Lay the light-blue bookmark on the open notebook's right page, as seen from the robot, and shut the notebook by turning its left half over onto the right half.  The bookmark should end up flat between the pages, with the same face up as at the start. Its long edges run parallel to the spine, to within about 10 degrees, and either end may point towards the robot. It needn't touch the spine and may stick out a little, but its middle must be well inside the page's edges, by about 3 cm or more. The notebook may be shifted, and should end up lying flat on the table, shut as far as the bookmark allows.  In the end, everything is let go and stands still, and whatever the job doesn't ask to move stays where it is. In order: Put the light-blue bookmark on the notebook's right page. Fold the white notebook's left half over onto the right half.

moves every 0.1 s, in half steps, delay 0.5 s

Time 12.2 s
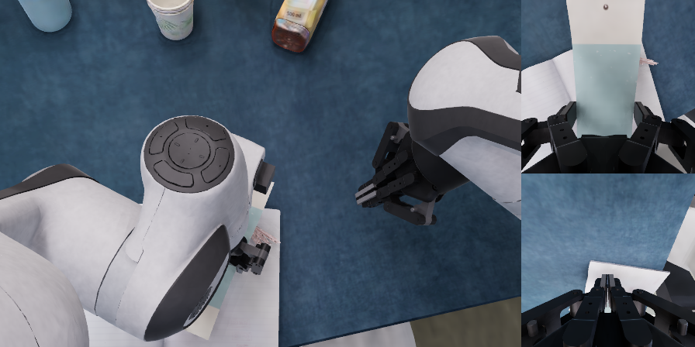C569 R536690315448585490519501402002e579555237 L490702300499600500594501466066e454557228

R498512500498500510499 L505500487500488500490
R496512501497500512499 L505500487500482500490
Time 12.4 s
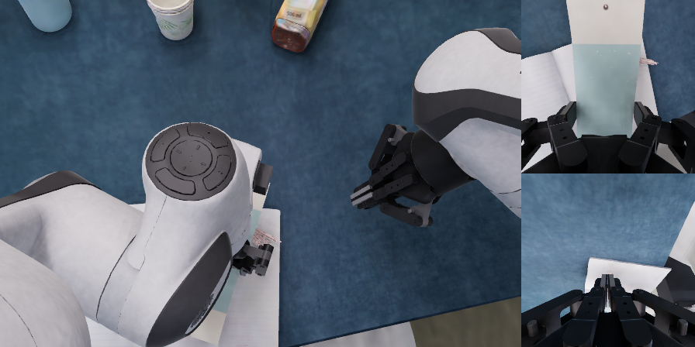C569 R535693315442581489519500402002e578555242 L492702297499600500597501476066e455556227

R491510502496500516499 L505500487500474498490
R498512501497500514499 L505500487500480500490
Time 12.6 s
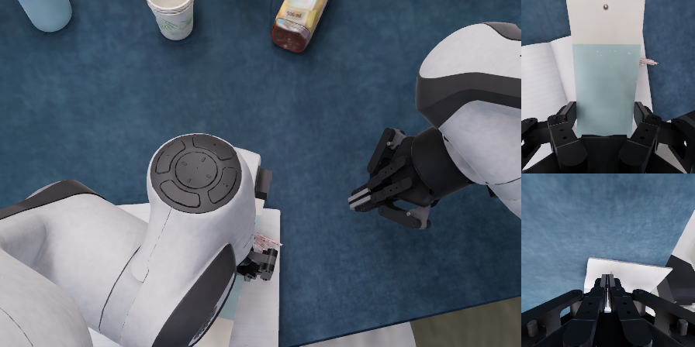C569 R535694315440579489519500402002e577555245 L492702296499600500598501481066e455556226

R501508502 L504498493500492500490
R497498503
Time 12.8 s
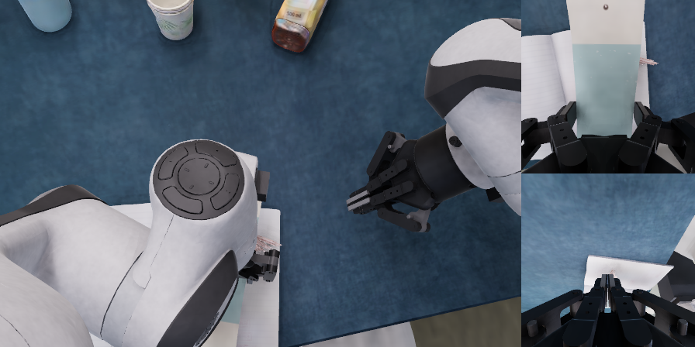C569 R535695315437576488519500402002e575555248 L493702295499600500599501486066e455556225

R498496501
R500500500
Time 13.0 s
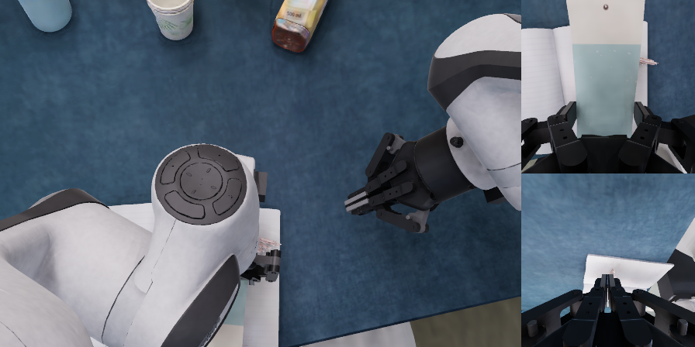C569 R534696314432572487518500402002e573556251 L493703294499600500600501495066e455556225

hold
L494528501
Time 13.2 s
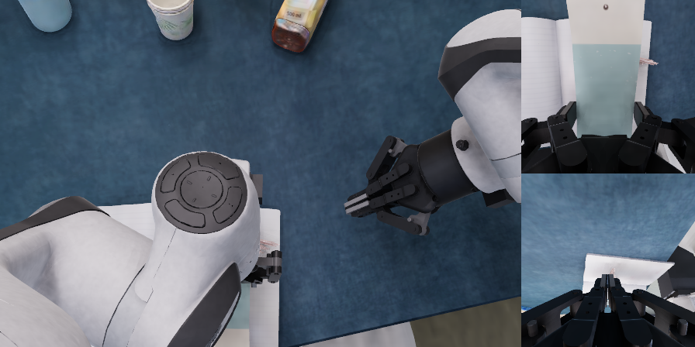C569 R534697315431571486519499402002e572556254 L494702293500600500600500499066e455556224

L489552502
L491556502
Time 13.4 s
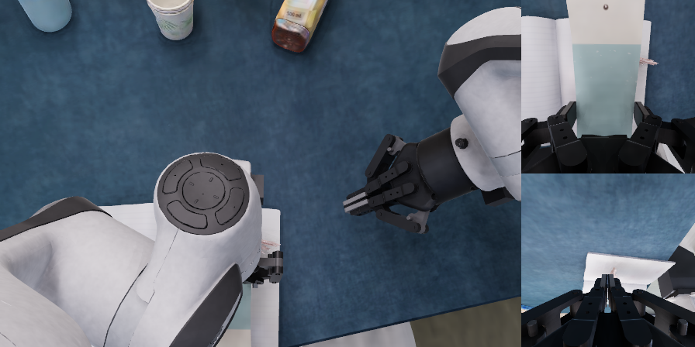C569 R534697315431571486519500402002e572556254 L494702293500600500600500499066e455556224

L497542503500502498490
L501528504
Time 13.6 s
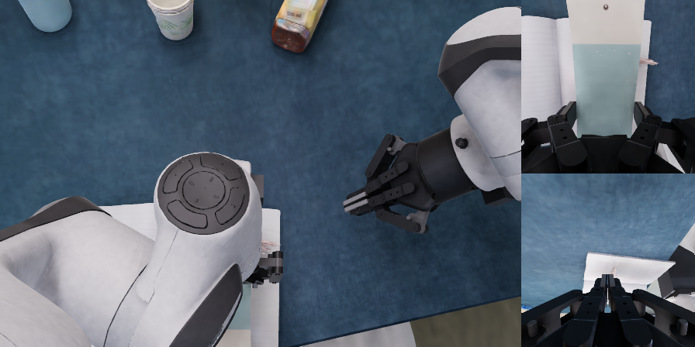C569 R534697315431571486519500402002e572556254 L493703293499600500600501499066e455556224

L501532502
L501530502
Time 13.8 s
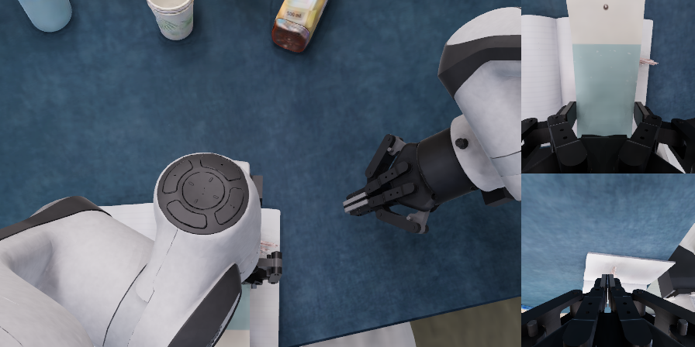C569 R534697315431571486519500402002e572556254 L492708292499600499600501499066e456557231

L501522502
L502514500
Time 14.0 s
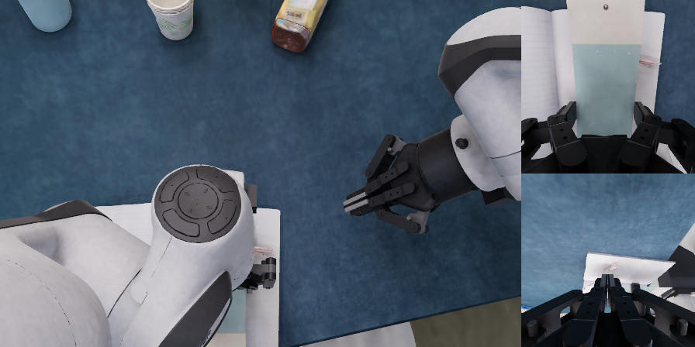C569 R534697315431571486519500402002e572556254 L492712293500600500600500498066e456558235

L502518499
L502518500
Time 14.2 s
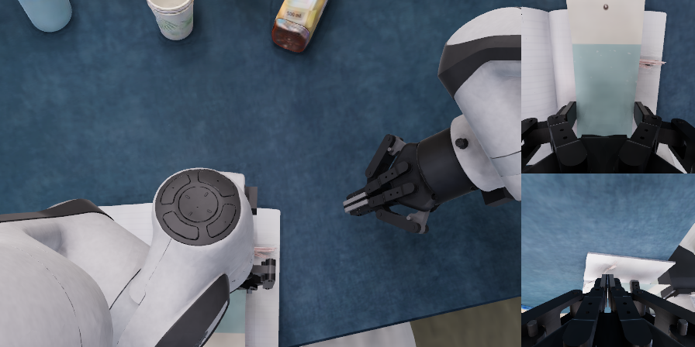C569 R534697315431571486519500402002e572556254 L492714293500600499600500498066e456559238

L501512502
L503512503
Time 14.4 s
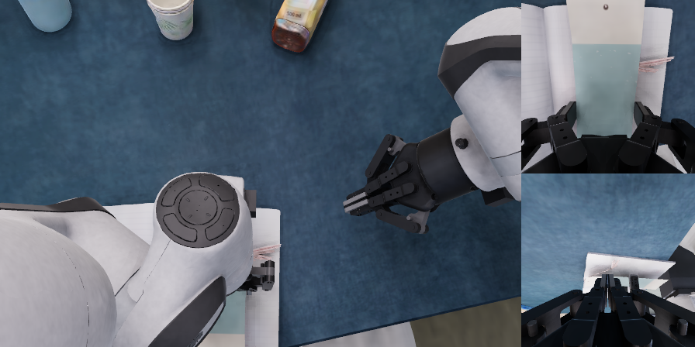C569 R534697315431571486519500402002e572556254 L492716293500600500600500498066e457560241

L504512501
L502512499500502500514
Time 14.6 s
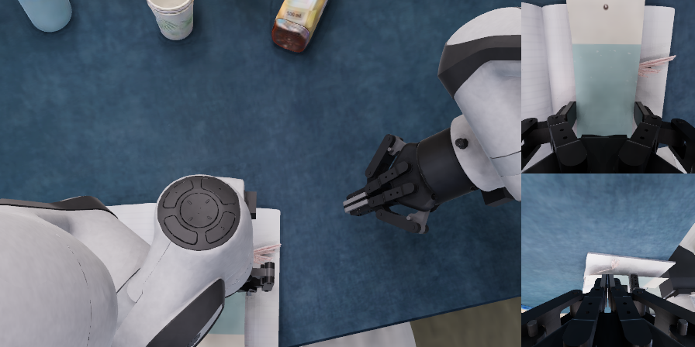C569 R534697315431571486519500402002e572556254 L492718293500600500600500498066e457561243

L502506500500502500514
L501502502500500500514
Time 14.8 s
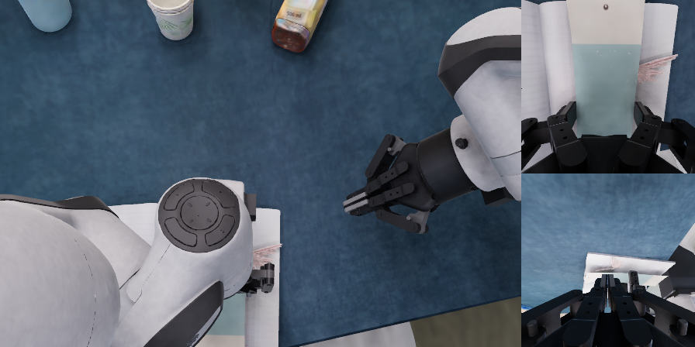C569 R534697315431571486519500402002e572556254 L491719293500600500600500498066e457562244

L502502500500500500508
hold
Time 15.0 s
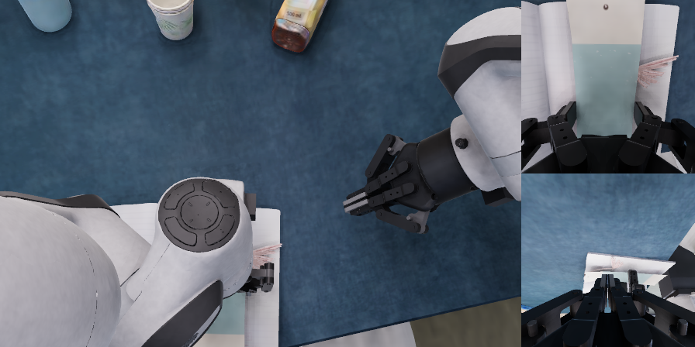C569 R534697315431571486519500402002e572556254 L492720293500600500600500498066e457562245

hold
hold
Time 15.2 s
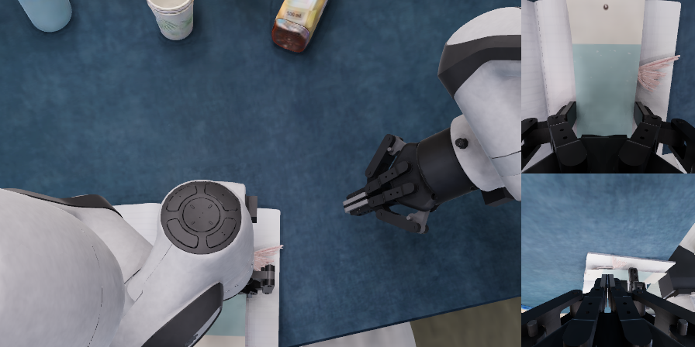C569 R534697315431571486519500402002e572556254 L492720293500600500600500497072e458563246

hold
hold
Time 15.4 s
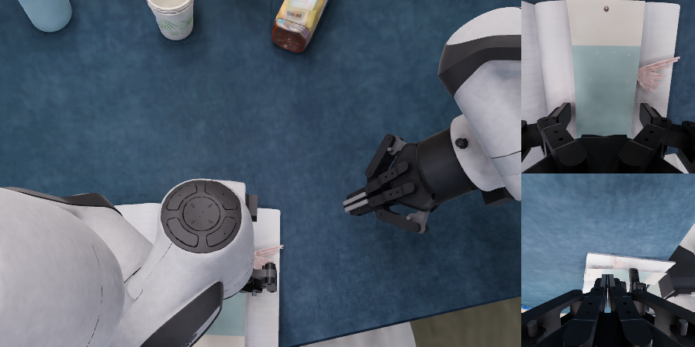C569 R534697315431571487519500402002e572556254 L492720293500600500600500498080e458563246

hold
hold
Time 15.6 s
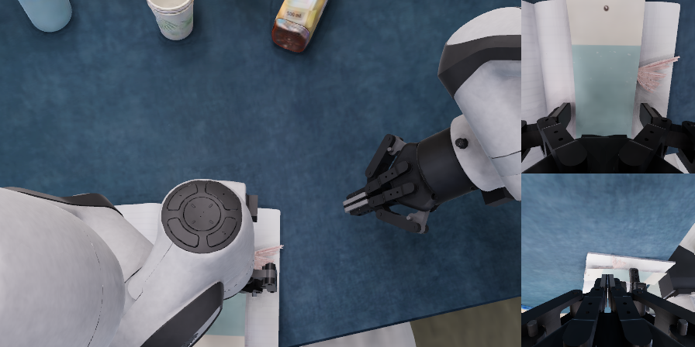C569 R534697315431571487519500402002e572556254 L492720293500600500600500497080e458563246

hold
L500474500
L500450500
L480430506500500498500
L463432510499500494500
L465460508497500493500
L460482515497500495505
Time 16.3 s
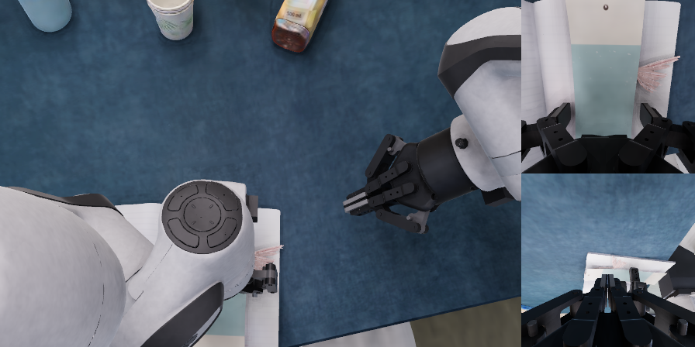C569 R534697315431571487519500402002e572556254 L492720293500600500600500498080e457562244

L452496522499502496505
L447496525
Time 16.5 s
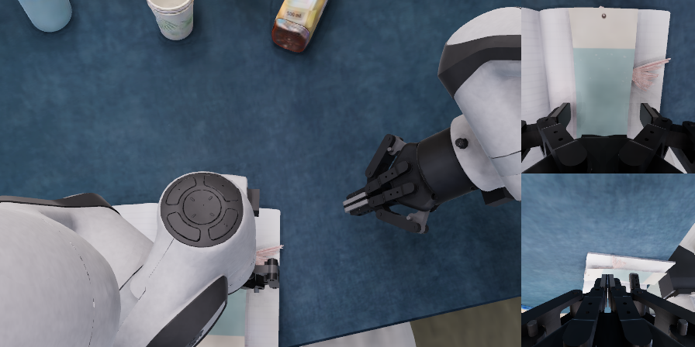C569 R534697315431571487519500402002e572556254 L492712294500600500600500498080e456559237

R480508499 L445498524499500494500
R461516499 L451498524499500494500
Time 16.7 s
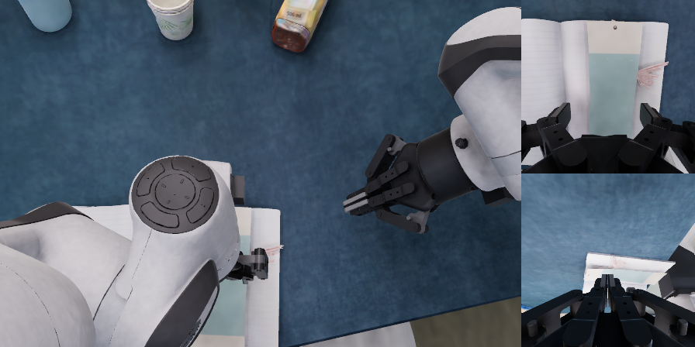C569 R534697315431571487519500402002e572556254 L486707296503600500600497498081e454557231

R459518501 L449500523499500494500
R461520501 L445502524499500494500
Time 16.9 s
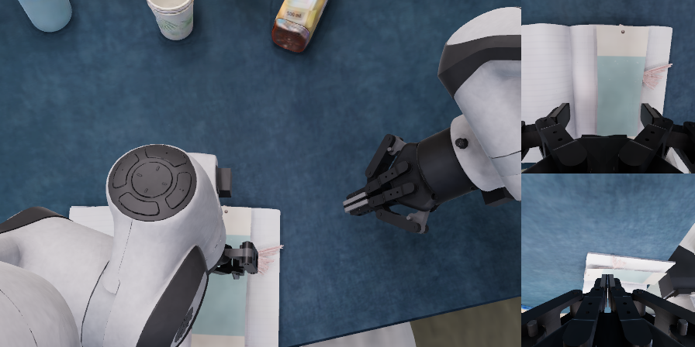C569 R534697315431571487519500402002e572556254 L483707298504600500600496497085e453557230

R460516505 L449502525499500494500
R461518499 L451502524499500494500
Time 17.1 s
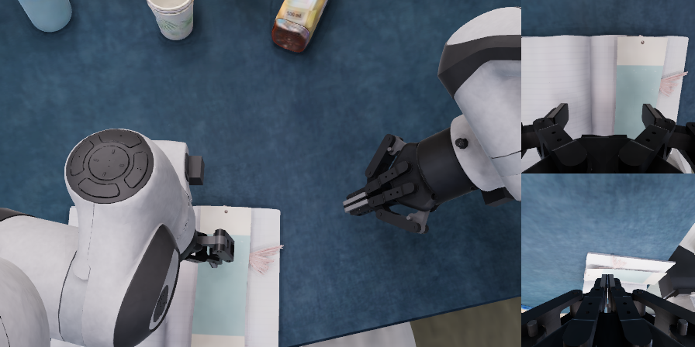C569 R533697315431571487519499402002e571556255 L478707300505600500600495497085e452557231

R459520501 L447502525497502493500
R458518503 L451500528497502493500
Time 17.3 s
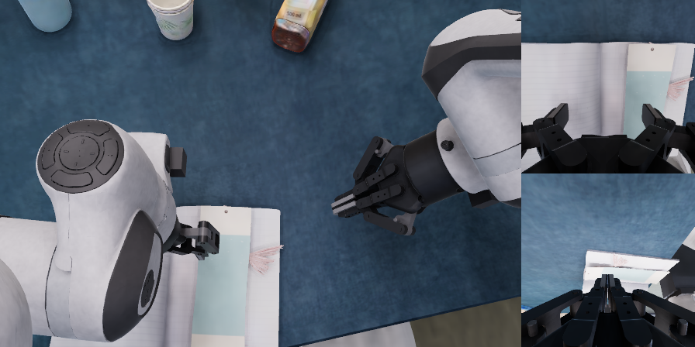C569 R528699314431571486519499402002e569556257 L471707303508600500600492498085e451557232

R462516504 L451500524499500494500
R461524501 L449508523499500494500
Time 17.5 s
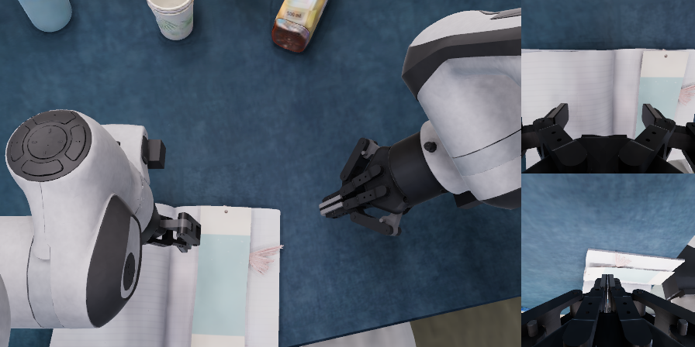C569 R524700315431571486519499402002e566557259 L466707306510600500600490498085e450557233

R462528504 L454514522500500492500
R467526501 L455514525499500494500
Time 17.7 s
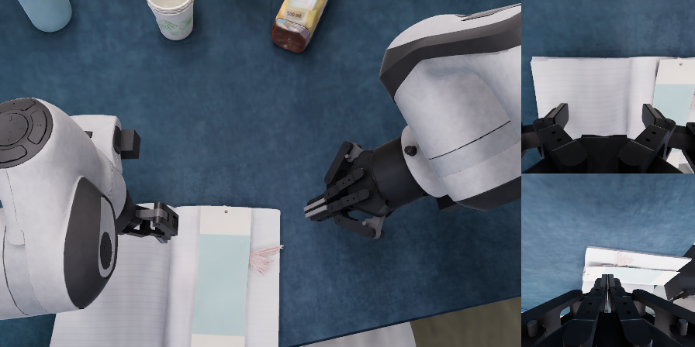C569 R519703315431571486519499402002e562558261 L460707309512599500599488498085e448558236

R473532500 L467522517499502494500
R481528504 L488530509499502494500
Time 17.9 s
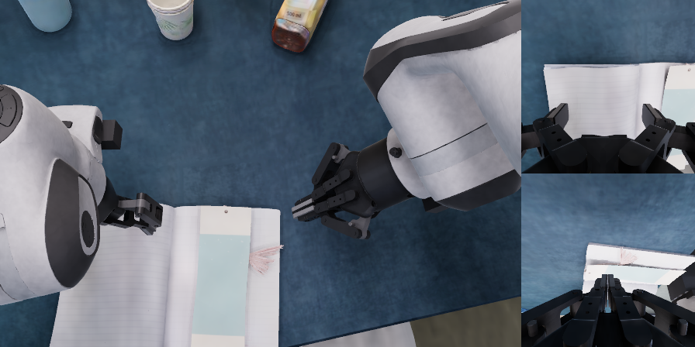C569 R515705315431571486519499402002e559559263 L454707312514599500599486498085e446558237

R485530501 L490532506499500494500
R489526502 L492528506501500494500
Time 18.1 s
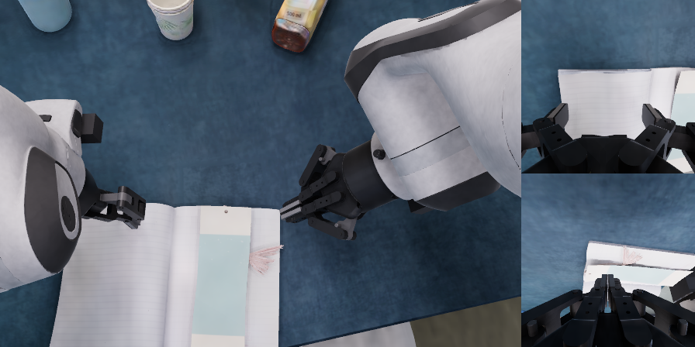C569 R511708315431571486519499402002e554560266 L449709314516599500599484498085e444560241

R493520503 L499518504501500494500
R496518501 L504518501501500494500
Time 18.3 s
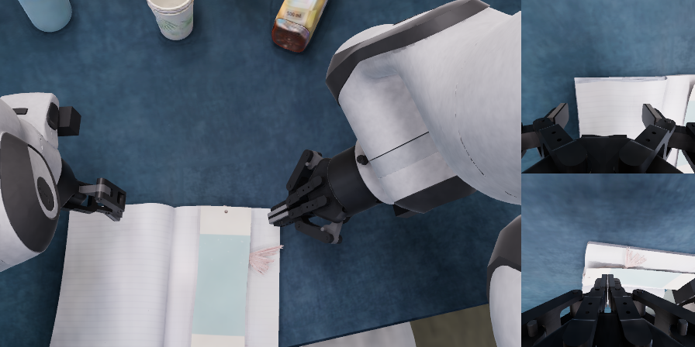C569 R509710315431571486519499402002e551562269 L446711315517598499598483497085e443561244

R496514499 L502514500
R498512500 L501510502
